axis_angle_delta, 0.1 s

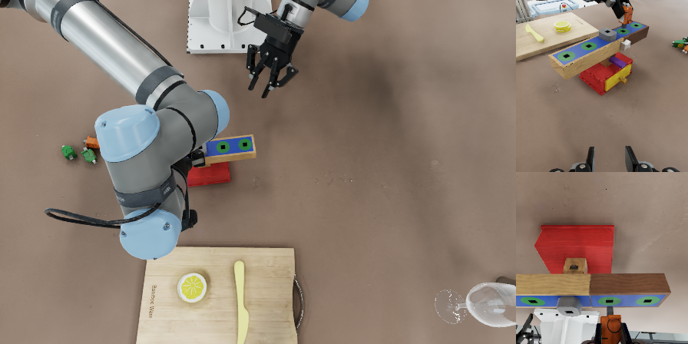R 506 -127 149, -76 -5 -65, 9 -100 -2, 24. L 317 64 88, 54 -42 -73, -61 -79 0, 38. Camera 848 10 803, -39 5 -92, 5 100 4

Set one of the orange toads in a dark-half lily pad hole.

right position: 0.0 0.1 -0.4; rotation: -0.42 0.61 0.67 0.6; gripper: 0.0
left position: 0.0 0.0 0.0; rotation: -0.03 -0.75 -0.66 0.1; gripper: 3.7
